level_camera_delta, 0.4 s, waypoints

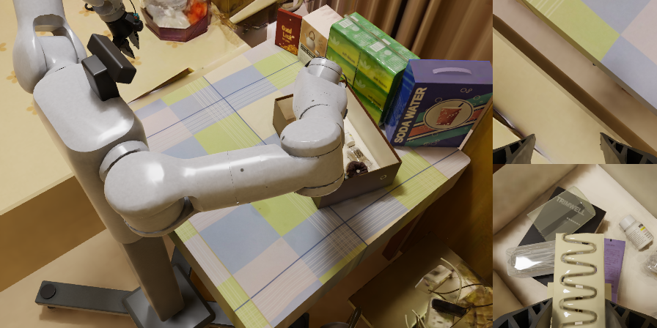R 209 990 846, 17 91 38, 92 -1 -39, 26. L -347 1002 1119, 21 98 7, -21 12 -97, 39. Camera 1174, 0 82 57, 100 0 0

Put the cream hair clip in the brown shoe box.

R573557468504518499474 L500500500500500500501
